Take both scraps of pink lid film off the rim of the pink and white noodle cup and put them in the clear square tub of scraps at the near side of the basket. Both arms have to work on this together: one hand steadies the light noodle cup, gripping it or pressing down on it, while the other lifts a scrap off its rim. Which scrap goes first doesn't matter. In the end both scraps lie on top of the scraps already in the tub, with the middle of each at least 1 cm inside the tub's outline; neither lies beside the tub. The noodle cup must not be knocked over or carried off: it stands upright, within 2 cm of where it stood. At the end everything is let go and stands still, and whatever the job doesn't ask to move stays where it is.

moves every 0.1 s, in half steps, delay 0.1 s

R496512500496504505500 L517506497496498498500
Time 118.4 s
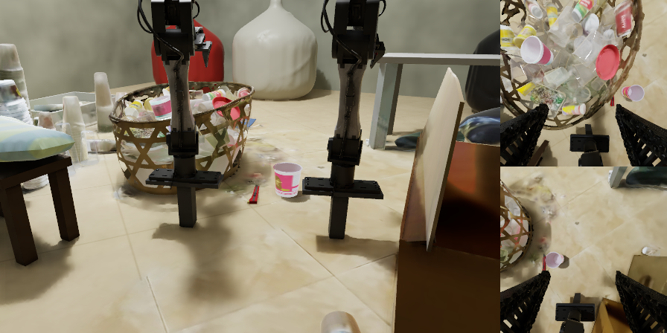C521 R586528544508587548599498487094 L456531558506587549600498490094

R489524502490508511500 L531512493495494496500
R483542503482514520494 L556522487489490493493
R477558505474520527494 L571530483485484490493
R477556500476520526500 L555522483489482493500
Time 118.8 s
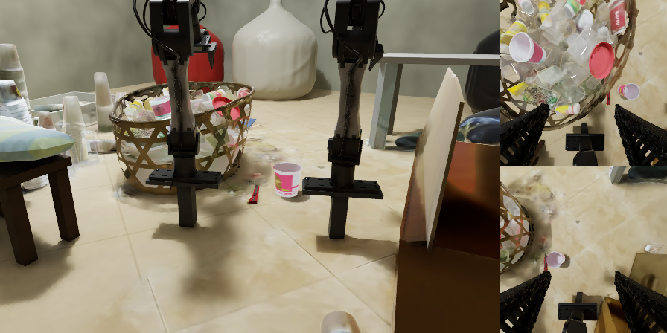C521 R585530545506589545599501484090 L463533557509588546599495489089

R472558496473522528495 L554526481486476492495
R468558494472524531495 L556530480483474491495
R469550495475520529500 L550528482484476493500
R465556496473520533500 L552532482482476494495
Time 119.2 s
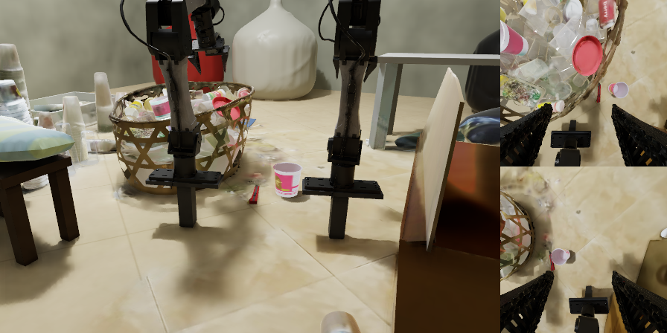C521 R583540546500595533596510473085 L477536554512590541599489495083

R461558493471522534500 L556534480481474495495
R463550492475520532500 L549532480484478496500
R460554492471520534492 L551534481481476495495
R459554494471522536492 L553534480481474495495
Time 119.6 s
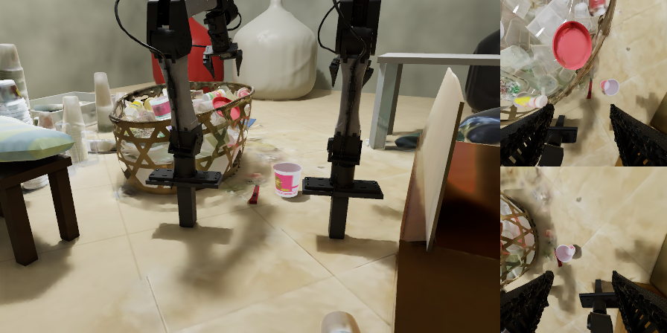C521 R580546547492597524592516464083 L486540552513592536599485502078

R463548492473520533495 L546530484484478496500
R460554492471522534495 L555532483482478494495
R457554491470522535500 L558532484484476493495
R460546492473520533500 L553530487485480495500
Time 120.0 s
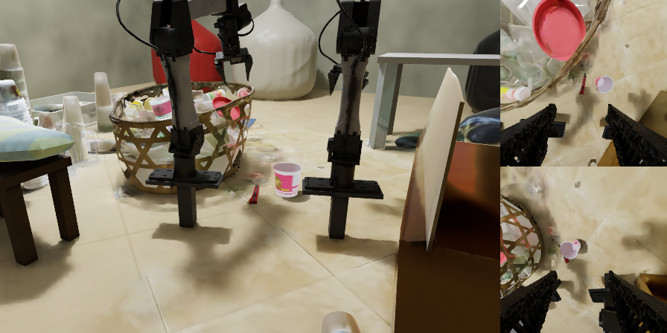C521 R577554547482597515585523453074 L496543550514595529598482510071

R460550496471520534500 L558536488484478493494
R458552497471522534500 L562542490483476491495
R463544497475520532500 L557540489483480491500
R461548498473522533492 L560548492482480490494
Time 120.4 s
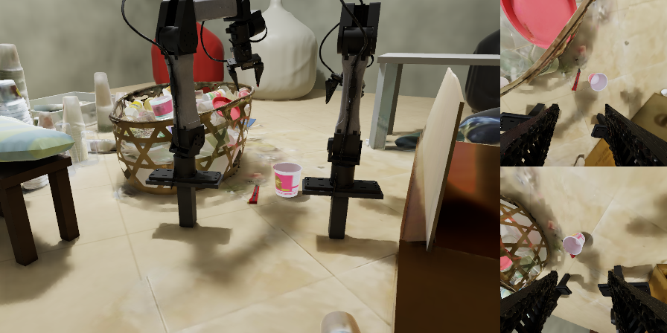C521 R574562547471596505578527443073 L505548548515596524596481519065

R460548499471524534492 L561554496481478488494
R464542498475522532500 L553548496482482490500
R464546498471524534495 L555556497485478495500
R462546499471526534495 L556562499486474499500
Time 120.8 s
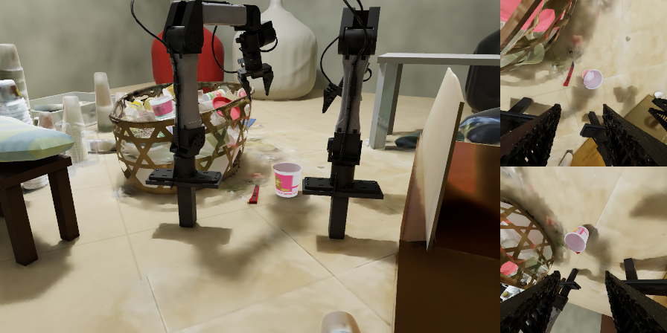C521 R570569548460592498569529434064 L514555548517597518593479529059

R463540497472522531500 L546556498489476502500
R463544497471524534500 L541566506489474505491
R461544498470526535500 L535572512490472506491
R465538496473524533500 L528564511491476508495
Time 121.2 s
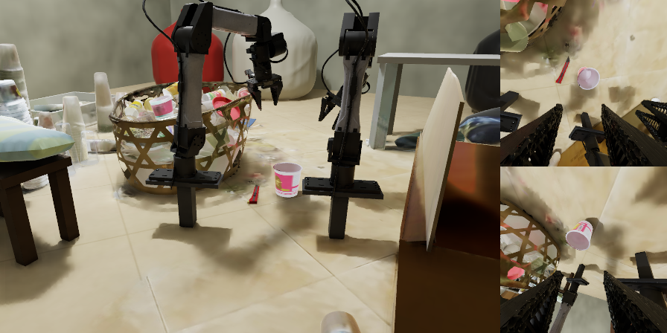C521 R566578549448585492559529424061 L523565549515598514589480540051

R465540496470526535492 L523574512492476510500
R464540498468528536492 L519578516492474510500
R467534496470524532500 L513568513494478509500
R465538496467526534495 L514576515493476511492
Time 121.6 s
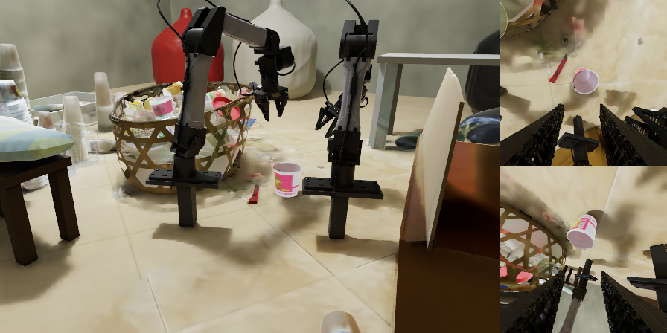C521 R563586550438577488548526416054 L527576552512599511585485550051

R463538497466528537495 L515578517493476511492
R466532495469526533500 L513568513493478511500
R463534492465526535500 L514576515493478511500
R458532493466528537500 L515576517493476511500
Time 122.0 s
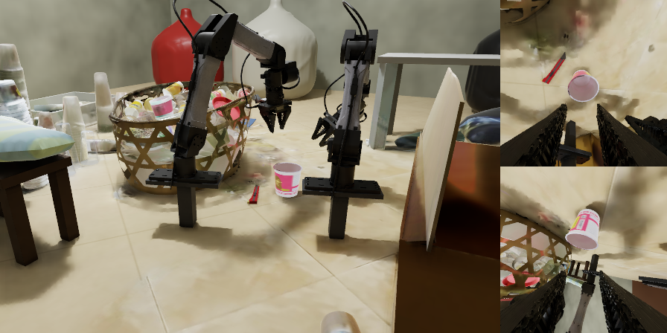C521 R560592551429569486539522411049 L530585555508599508581488558043

R461524493467526534500 L514564515495480510500
R453528491465526535500 L514564515496482509494
R449524493467526534500 L515552517500484507494
R453518491469524530500 L514536515500488504500
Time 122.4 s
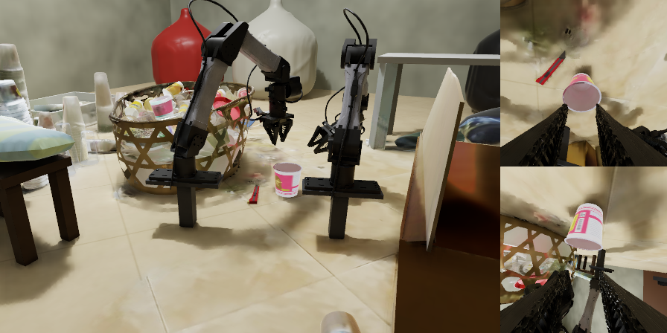C521 R556599551421559487528517406049 L532597557504600504575494566039

R452514490468522529500 L510532513500492504500
R453508491472518527500 L508524509502496503500
R453506491472518527500 L507522508
R458506488472516524500 L503522505501498506500
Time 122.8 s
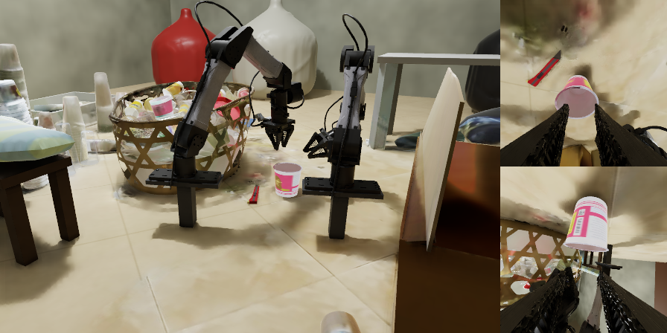C521 R552603551415551489520512403049 L534601558505600505573493568038

R463502490474514523500 L498524501500498507500
R466500490475514520500 L495524499498498508500
R468500489475514520500 L495524499498498508500
R467500487475512520500 L493524497498498508500
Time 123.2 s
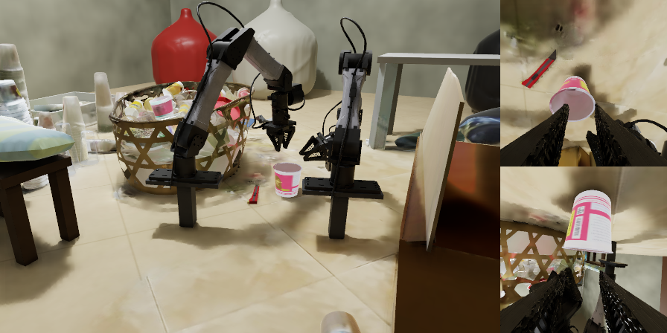C521 R548605551412547490516510402049 L535603560506600506573492568038

R468500486475512520500 L492526495498498508500
R473498486475510517500 L491522494496498509500
R477494486477510516500 L489518493497498511500
R481490488478508513500 L488518491496498512500
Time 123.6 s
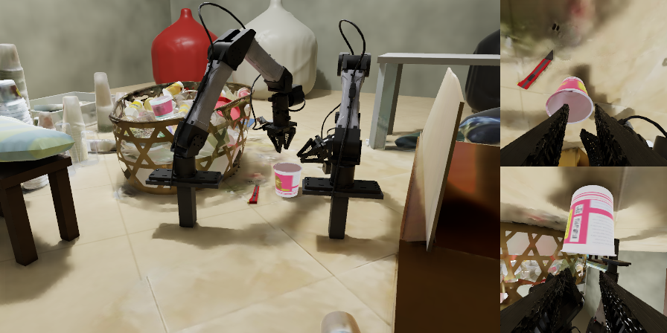C521 R546607551410543491513507401049 L536605560506600506573491568038

R482490485479508512500 L488516491497498511500
R483490484479506512500 L488514491496498509500
R483490484479506512500 L488512491496500509500
R483490484479506512500 L488512491496500509500
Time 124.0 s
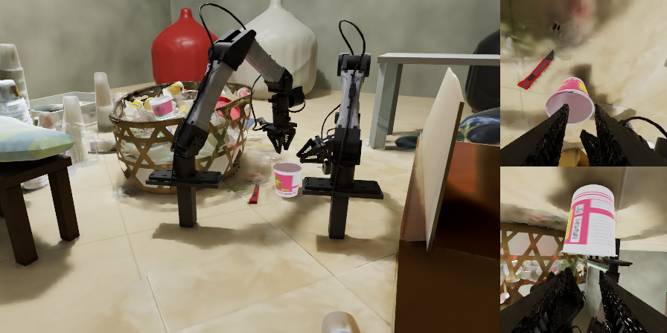C521 R546607551410543492512507401049 L536605560506600506573491568038

R483488484479506512500 L488512491496500509500
R483488484479506512500 L488512491496500509500
R483488484479506512500 L488512491496500509500
R483490484479506512500 L488512491496500509500
R483490484479506512500 L490508492498500508500
R486490485481506511500 L491504494497498507500
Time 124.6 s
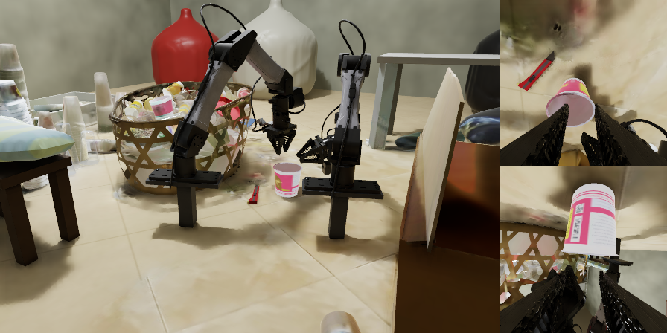C521 R546607551410542492512507401049 L536607560504600506573493568038

R486490485481504511500 L491500494499498505500
R486490485482504509500 L491500494
R488490484482504509500 L491500494
R489488486482504509500 L493500492
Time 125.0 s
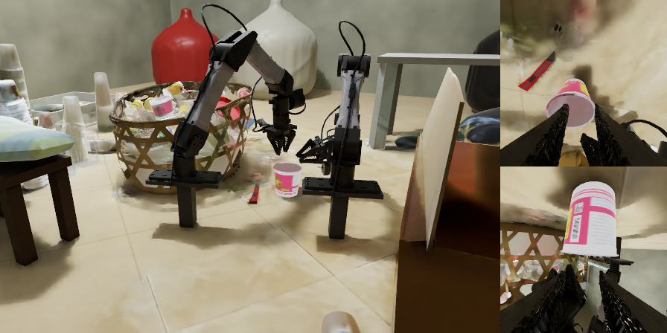C521 R545607551409541492511506401049 L535607560504600506573493568038

R489488486484504508500 L493500492
R489488486484504508500 L493500492
R489488486484504508500 L492500495
R489488486485504509500 L492500495
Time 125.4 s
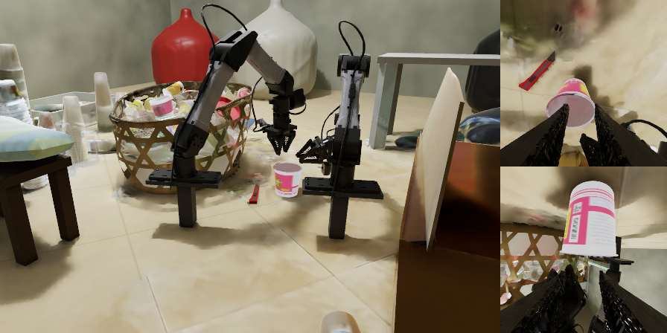C521 R545607551409541492511505401049 L535607560503600506573493568038

R490488487485504509500 L493500497
R490490487486502508500 L495500496
R490490487485502507500 L496500498
R490490487485502507500 L496498498
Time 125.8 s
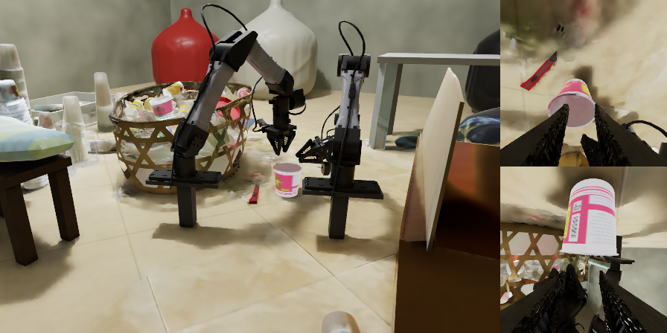C521 R545607551409541493510505401049 L535607559503600506573494569038

R490490487485502507500
R493490488485502507500
R493490488485502507500
R493490488485502507500
R493492488485502507500
R493492488487502506500
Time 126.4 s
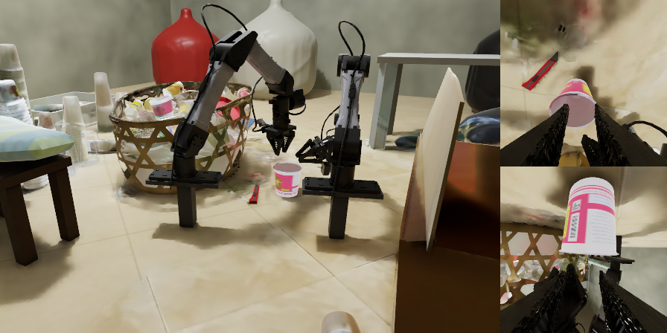C521 R545606551409540492510504401049 L534607559502600505572495569038

R494492490489502505500
R493492492489502505500
R495492491490502506500
R488504488491502505500 L502506499
R482516485491502505500 L500514496
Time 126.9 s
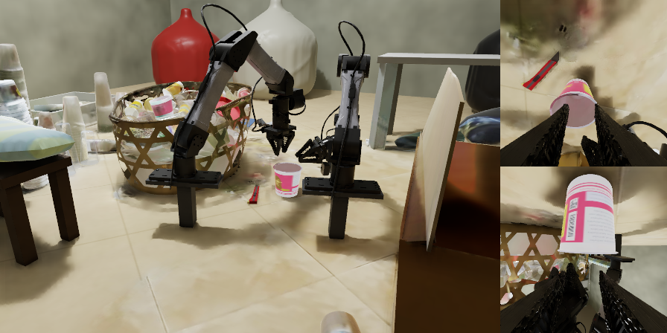C521 R545606550408539492510503401049 L534607559502600505572495569038

R480526486490500503500 L500520493
R483530491495500503500 L498528489
R490526499 L498526489
R496520500 L499522494
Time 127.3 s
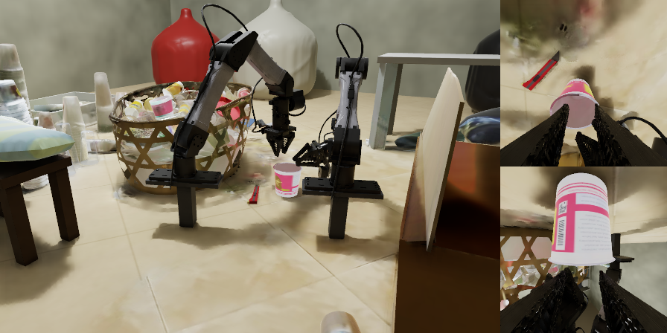C521 R542610548408538490511500401049 L534609558501600504572496569038

R496518500 L502516499
R496518498 L503514501
R495518496 L502514499
R494518494 L499514498
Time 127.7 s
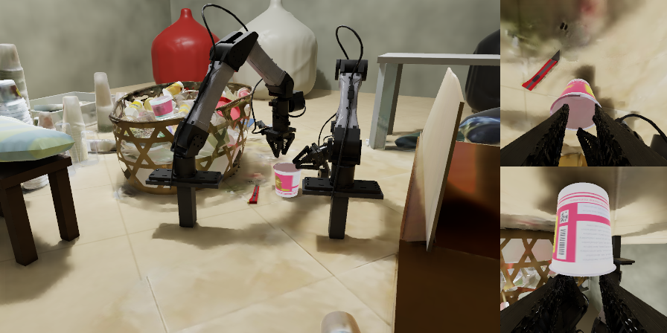C521 R542612549408538490510500401049 L534609558501600505572496569038

R494518494 L501514497
R495520491 L501514497
R496520493 L499514498
R498520492 L499514498
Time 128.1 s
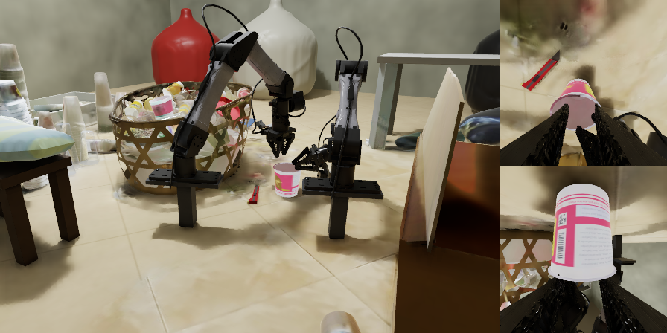C521 R542613548407536492509500400049 L534609558501600505572496569038

R498520492 L499514498
R498520492 L501514497
R498520492 L499514498
R499520491 L499512498
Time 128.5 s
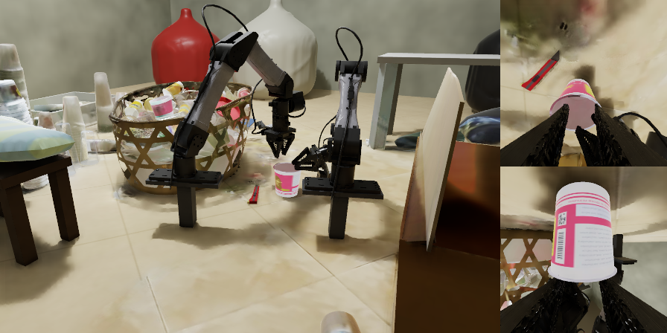C521 R541613548407536492508500400049 L534609558501600505572496569038

R499520491 L502510499
R499520491 L501510497
R499520491 L499510498
R499520491 L499510498
R499520491 L499510498
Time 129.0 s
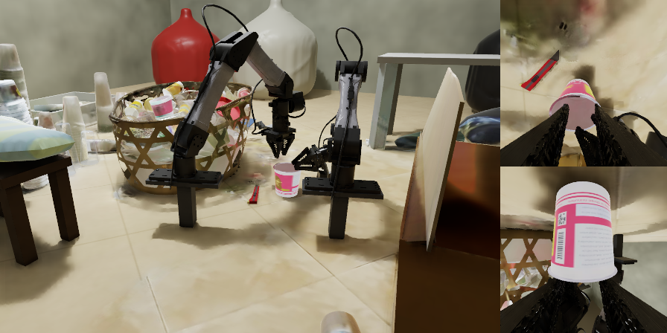C521 R541612549407535493508500400049 L534609558502600505572495569038

R500518493499496494500 L499510498
R500518493499496494500 L499510498
R500520493499496494500 L499508498
R502518492499496494500 L499506498
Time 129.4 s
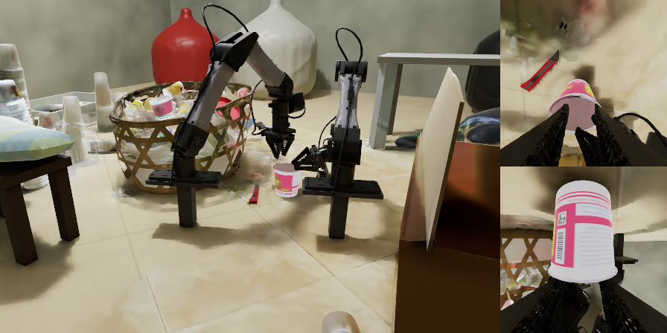C521 R541612549406535493507500400049 L534610558502600505572495569038

R501518490499496494500
R502520492499496494500
R502520492499496494500
R502518492500494493500
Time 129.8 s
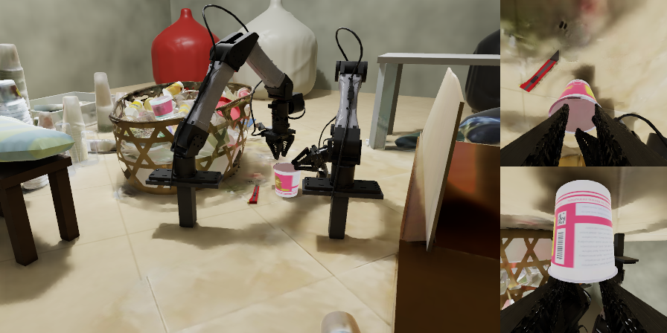C521 R541612549406534493507500400049 L534610558502600505572495569038

R502518492500494493500 L498506497497502502500
R502520492500494493500 L494512494
R502520492500494493500 L493516492494500506500
R502520492500494493500 L493516492494500506500
R502518492500494493500 L494514494496500505500
R502518492500494493500 L494508494495500503500
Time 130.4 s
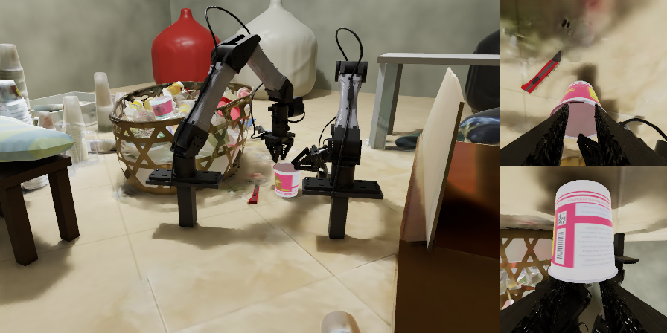C521 R541612549406534493507500400049 L533614556499600503572499569038

R502520492500494493500 L495504496
R502520492500494493500 L495506496497502502500
R502518492500494493500 L494510494496502505500
R502520492500494493500 L494512494496500505500
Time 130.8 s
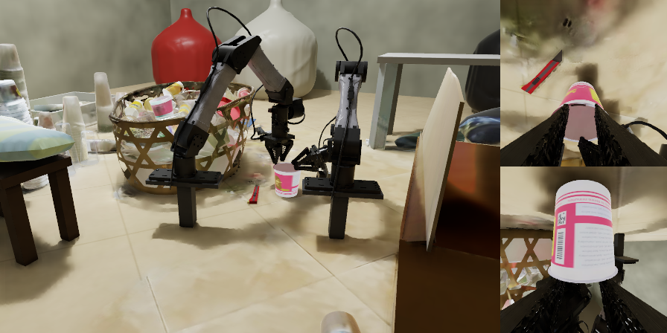C521 R541612549406534493507500400049 L532615556499600502572499569038

R502518492500494493500 L494512494496500505500
R502520492500494493500 L494510494495500503500
R502518492500494493500 L494510494495502503500
R502520492500494493500 L494510494496500505500
R502518492500494493500 L494510494496500505500
R502518492500494493500 L494510494495500503500
R502518492500494493500 L494510494496500505500
R502520492500494493500 L494510494496502505500
R502518492500494493500 L494510494495500503500
R502518492500494493500 L494510494495500503500
R502518492500494493500 L494510494496500505500
R502518492500494493500 L494510494496502505500
R502518492500494493500 L494510494495500503500
R502518492500494493500 L494510494495500503500
R502518492500494493500 L494510494496500505500
R502518492500494493500 L494510494496502505500
R502518492500494493500 L494510494495500503500
R502520492500494493500 L494510494496500505500
R502518492500494493500 L494510494496502505500
R502518492500494493500 L494510494496502505500
R502518492500494493500 L494510494495500503500
R502518492500494493500 L494510494
R502518492500494493500 L494510494496502505500
R502518492500494493500 L494510494496500505500
R502518492500494493500 L494510494495500503500
R502518492500494493500 L494510494496500505500
R502518492500494493500 L494510494496502505500
R502518492500494493500 L494510494495502503495
R502518492500494493500 L494510494495500503495
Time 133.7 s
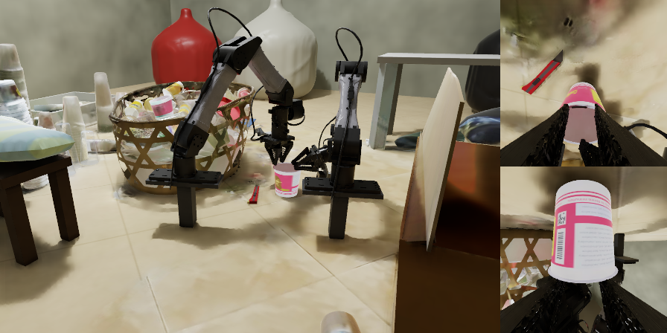C521 R541612549406534493507500400049 L532616556498600502572500569037

R502518492500494493500 L493510492496500505495
R502520492500494493500 L492510491494500506495
R502520492500494493500 L492510491494500506495
R502518492499494494500 L492510491494502506495
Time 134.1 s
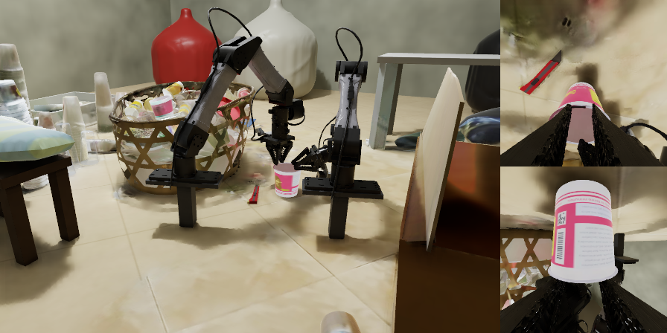C521 R541612549406534493507500400049 L533616556499600502572499569030

R502518492500494493500 L490510492494502506495
R502518492500494493500 L492510491494500506495
R502518492500494493500 L490510492494500506495
R502520492500494493500 L490510492494500506495
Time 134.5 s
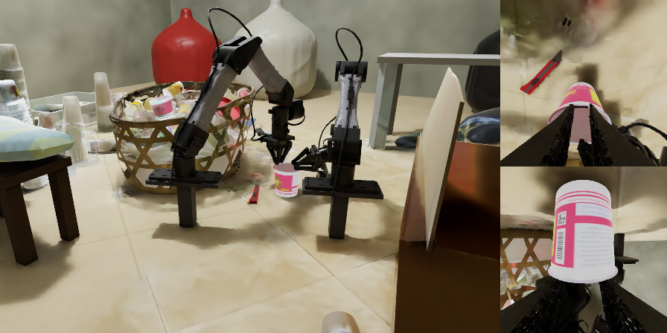C521 R541612549406534493507500400049 L533616556499600502572499569023

R502518492500494493500 L492510491494502506495
R502518492500494493500 L492510491494502506495
R502518492500494493500 L492510491494502506495
R502520492500494493500 L490510492494500506495
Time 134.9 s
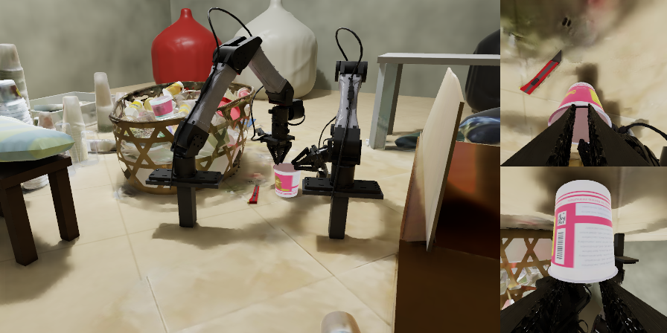C521 R541612549406534493507500400049 L533616556499600502572499569019

R502518492500494493500 L492510491494500506495
R502518492500494493500 L494504494496500505508
R502518492500494493500 L497496495
R502518492500494493500 L496480505497504502500
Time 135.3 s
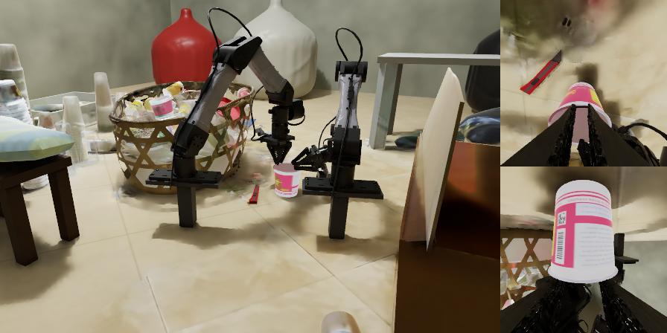C521 R541612549406534493507500400049 L533616556499600502572499569019

R502520492500494493500 L494464513497508502500
R502518492500494493500 L489448539497516502500
R502518492500494493500 L490436565498526501500
R502518492500494493500 L480416571502534499500
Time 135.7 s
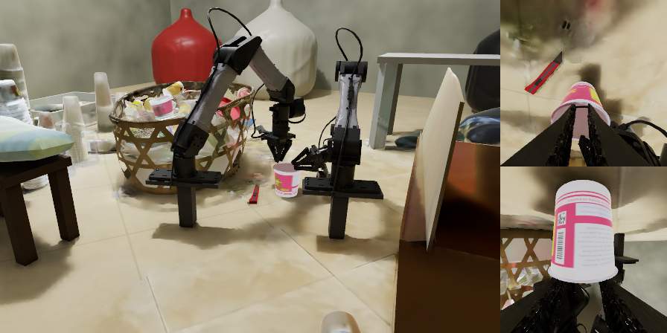C521 R541612549406534493507500400049 L533613559498600502575501566019

R502518492500494493500 L467404557502540499500
R502518492500494493500 L459380513503544501500
R502518492500494493500 L462352488507546496500
R502518492500494493500 L466320471513548490500
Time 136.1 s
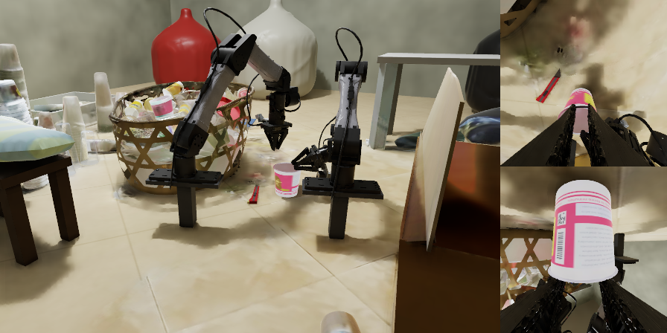C521 R541612549406534493507500400049 L529604566498600501585501552019

R502518492500494493500 L477342481514536489500
R502518492500494493500 L473346474514534489500
R502518492500494493500 L462356469511538491500
R502518492500494493500 L455342464513542490500
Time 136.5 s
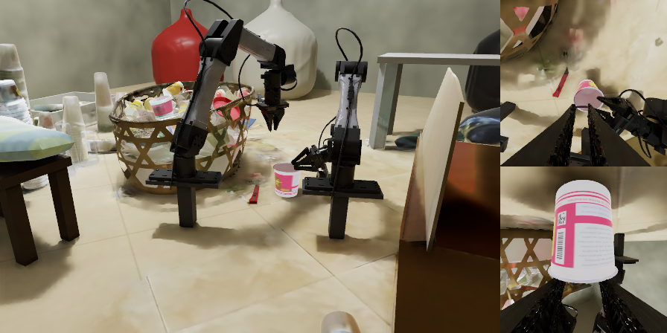C521 R541612549406534493507500400049 L525584561502600506594496534019

R502518492500494493500 L466360474513534487500
R502518492500494493500 L449358477517536485500
R502518492500494493500 L427366476517538485500
R502520492500494493500 L410384475510532489500
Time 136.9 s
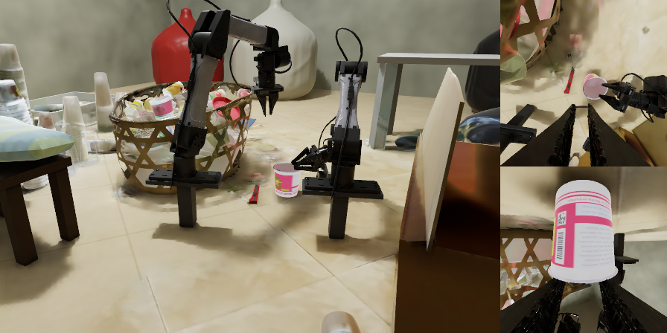C521 R541612549406534493507500400049 L520570558506599510598493519019

R502518492500494493500 L405402474508526493500
R502518492500494493500 L407424470502520496500
R502518492500494493500 L436448471501516497500
R502518492500494493500 L432462473501514497500
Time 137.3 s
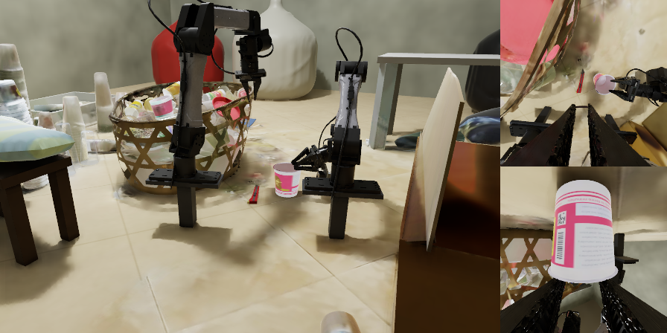C521 R541612549406534493507500400049 L504558558506599513599492509019

R502518492500494493500 L425468473501512497500
R502518492500494493500 L408470476501510497500
R502518492500494493500 L429466480503510493500
R502520492500494493500 L434468479506512494500
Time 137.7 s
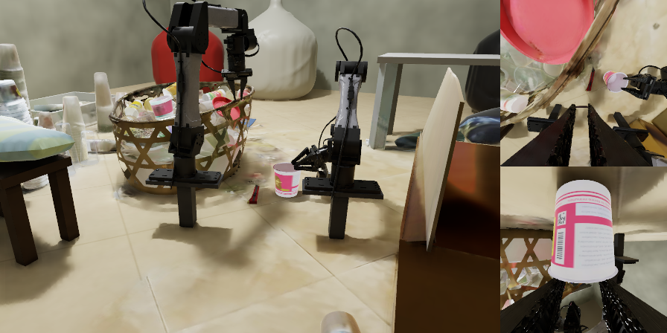C521 R541612549406534493507500400049 L493558557504599510600495508019

R502518492500494493500 L431472479506514494500
R502520492500494493500 L416476481504512495500
R502518492500494493500 L436474483506510494500
R502518492500494493500 L437474482507512496500
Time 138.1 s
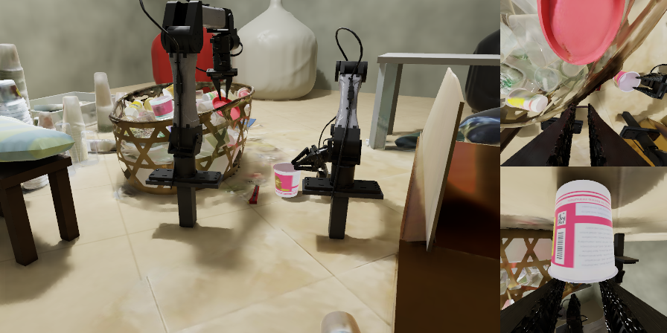C521 R541612549406534493507500400049 L478558556502600509600497506019

R502518492500494493500 L434476479507514496500
R502518492500494493500 L418476480507512496500
R502518492500494493500 L437474482507510496500
R502518492500494493500 L442476481508514498500
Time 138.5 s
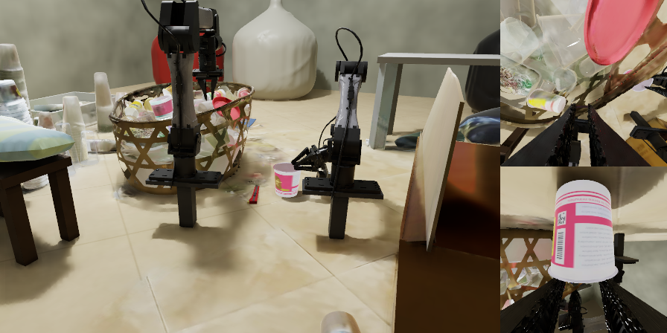C521 R541612549406534493507500400049 L468558556501600508600499505019

R502520492500494493500 L437478482508516498500
R502518492500494493500 L420478480508514498500
R502518492500494493500 L440476482510510497500
R502518492500494493500 L446476484511514498500
